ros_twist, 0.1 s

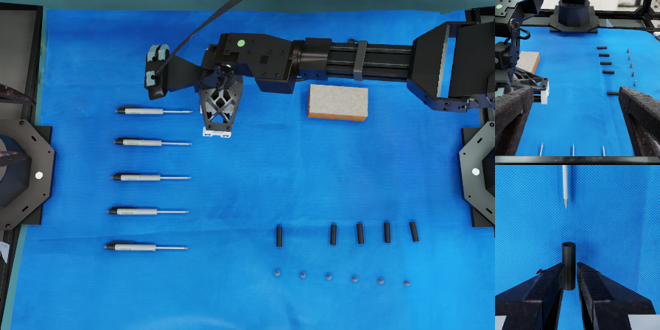R 124 77 24, 1 17 -98, 100 -1 1, 8. L -5 286 289, -2 -100 -6, -100 1 4, 63. Camera -167 20 769, 24 -1 -97, 0 -100 1

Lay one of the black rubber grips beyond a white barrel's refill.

right_twist: {linear: {x: -0.003, y: 0.003, z: -0.006}, angular: {x: 0.00, y: 0.00, z: 0.00}}
right_gripper: {position: 0.000}
left_twist: {linear: {x: 0.000, y: 0.000, z: 0.000}, angular: {x: 0.00, y: 0.00, z: 0.00}}
left_gripper: {position: 0.063}
